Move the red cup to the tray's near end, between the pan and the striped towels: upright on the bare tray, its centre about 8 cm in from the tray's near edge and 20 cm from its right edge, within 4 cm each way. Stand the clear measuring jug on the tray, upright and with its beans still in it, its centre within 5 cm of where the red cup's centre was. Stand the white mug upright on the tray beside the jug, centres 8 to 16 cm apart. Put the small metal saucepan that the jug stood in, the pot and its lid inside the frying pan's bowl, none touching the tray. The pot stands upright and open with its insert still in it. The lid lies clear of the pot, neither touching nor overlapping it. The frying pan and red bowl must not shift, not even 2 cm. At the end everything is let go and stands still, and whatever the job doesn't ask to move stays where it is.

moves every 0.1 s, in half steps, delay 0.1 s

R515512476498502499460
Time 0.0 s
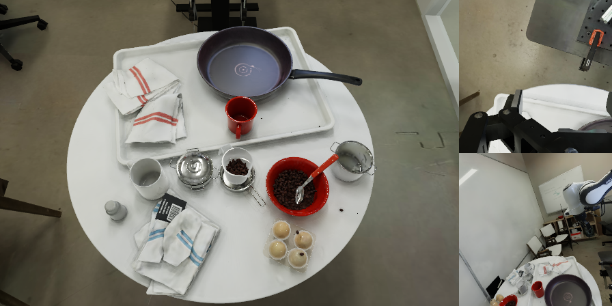C563 R456598485473595517593521529086e499506587

R527526453497502498460
R537534438497504498460
R544542426498504496462
R547544418498506496471
R546544413498506496480
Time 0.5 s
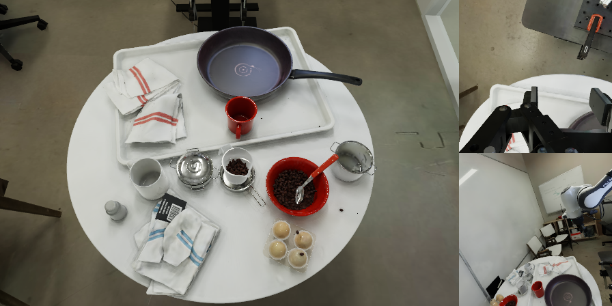C563 R461603478474595515594521528052e497503581

R535532429500506497489
R536532427501506496500
R536532423499508494500
R544536413496508495500
R535530429498506496500
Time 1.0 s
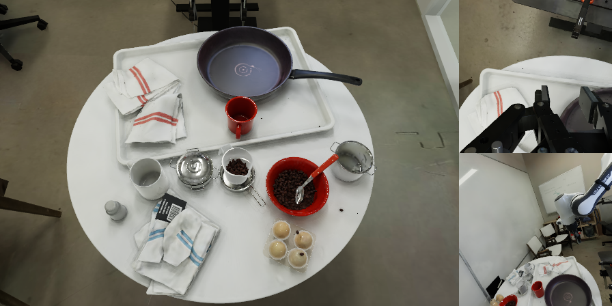C563 R468609466477596513594519526036e495497567

R536532427500506497500
R539534422498508496500
R545538414496508495500
R537532428498506496500
R537536425500506497500
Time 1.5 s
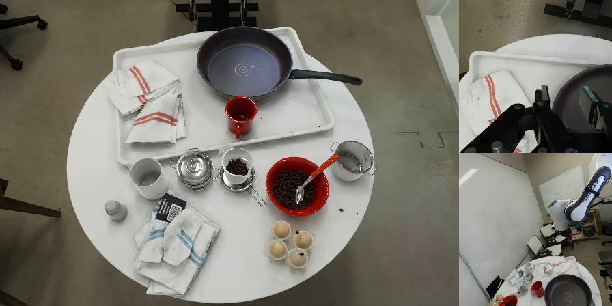C563 R475616454479597511595518524036e494495552

R539538422498506496500
R545540414496508495500
R537532428498506496500
R539536427498506496500
R540538421498508496500
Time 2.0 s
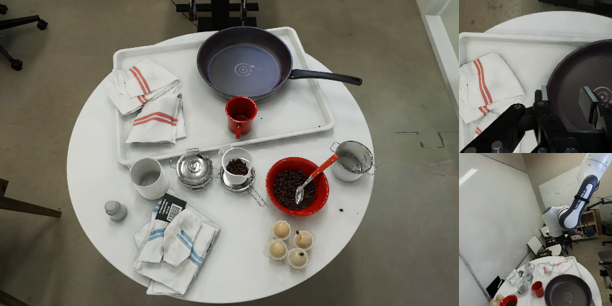C563 R481622443481598510596516522036e494495538

R546540413496508495500
R537534428498506496500
R540536425498506496500
R540538421498506496500
R546542413496508495500
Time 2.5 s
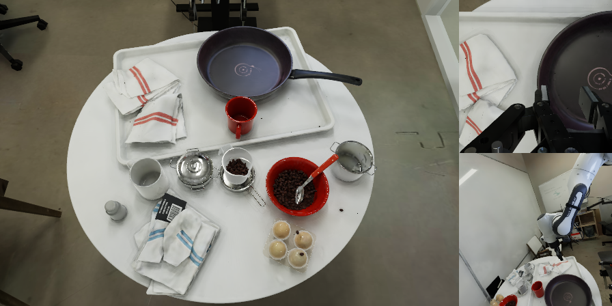C563 R488628431483598509597515520036e494497525

R539534427498506496500
R540538425498506496500
R540540421496508495500
R546542413496508495500
R539534427496506495500
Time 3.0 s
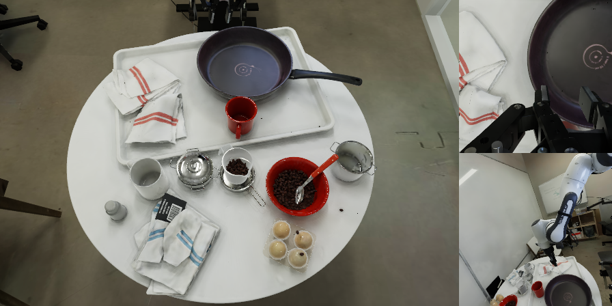C563 R494634421485599507597513518036e495501514

R541538423496506495500
R543540420495506496500
R546542413495508496500
R540536428497506498500
R541538423498506496500
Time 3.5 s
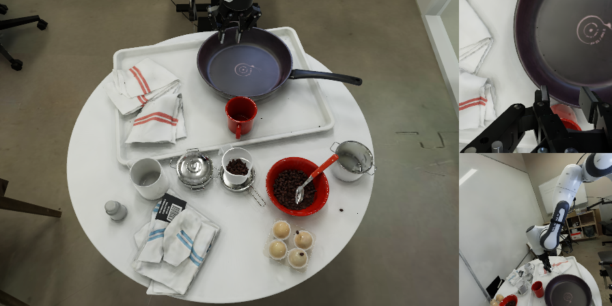C563 R501641408488599505598511516036e497507501

R542540419496506495500
R546542410495508494500
R539536427496508495500
R541538423496508495500
R543540420496506495500
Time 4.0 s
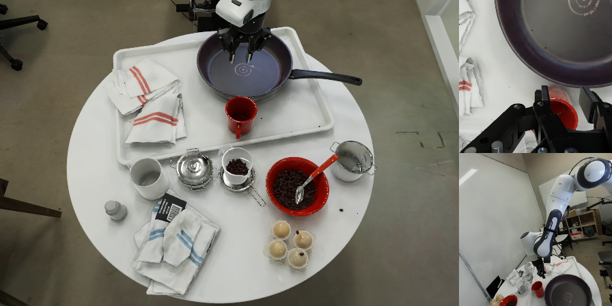C563 R508647397490599503599510514036e498515491

R545540414495506496500
R540536425495506496500
R538534431498506496500
R532530439498506496500
R528524444498506496500
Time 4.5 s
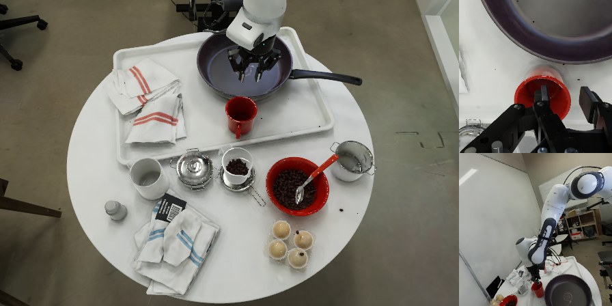C563 R514654386492600501599508512036e501523483

R524520450500506497500
R522516459
R520514465
R518512471
R516510475501504498500
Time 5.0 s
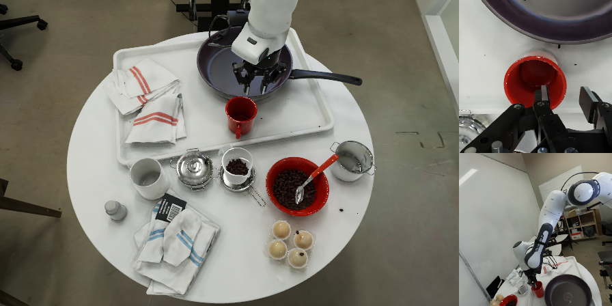C563 R518657379493600499599507511036e502529479

R515508476
R514508478
R510506483
R509504487
R507500493503506500500
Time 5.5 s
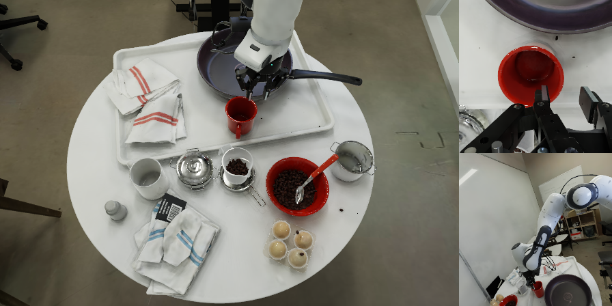C563 R519659376494600498599506511036e502532477

R506498495503506500500
R505498496
R505498496
R505498496
R502500497
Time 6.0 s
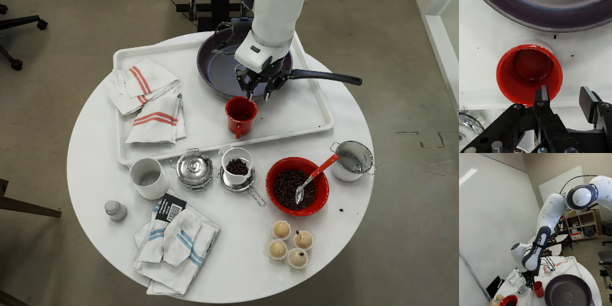C563 R520659375494600499599506510036e502532476

hold
hold
hold
hold
hold
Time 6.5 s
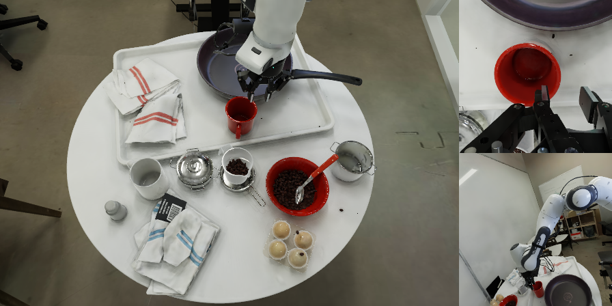C563 R520659375494600500599506508036e503534476

hold
R497524500
R494544501
R494558501
R495560496
R497548490
R498538489
R499530487
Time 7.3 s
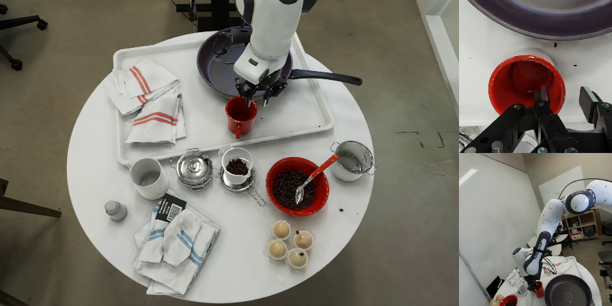C563 R519668377494600502599506508036e503538473

R499524487
R499522487
R499522487
R498522489
R498524489
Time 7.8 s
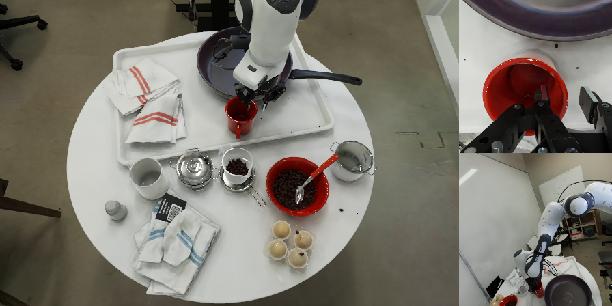C563 R519672376494600502600506508036e503540472

R498518489
R498512489
R499506487
R499502487
R499502492
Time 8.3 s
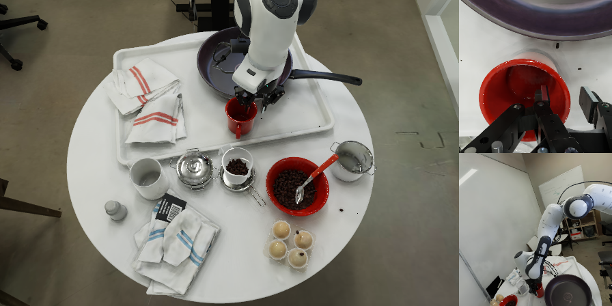C563 R519675376494600501600506508036e503542471

R498502496
hold
hold
hold
hold
